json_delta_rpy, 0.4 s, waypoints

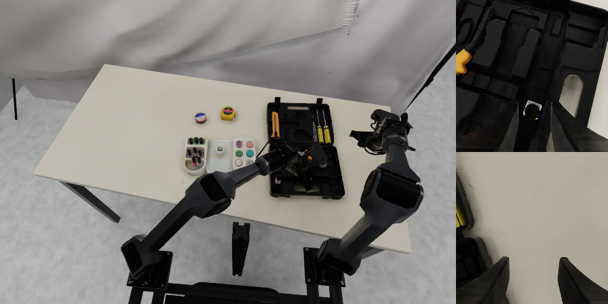R 380 -477 136, 33 -18 -93, -46 -89 0, 40. L 296 -258 79, 12 -50 -86, -97 -23 0, 25. Camera -132 15 962, 51 1 -86, 0 -100 -2

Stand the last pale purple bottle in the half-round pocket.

{"right": {"position": {"x": 0.0, "y": 0.2, "z": 0.2}, "rotation": {"roll": -0.1, "pitch": 0.0, "yaw": 0.0}}, "left": {"position": {"x": 2.6, "y": 1.6, "z": 2.1}, "rotation": {"roll": 0.2, "pitch": -0.5, "yaw": 0.4}, "grip": 0.26}}
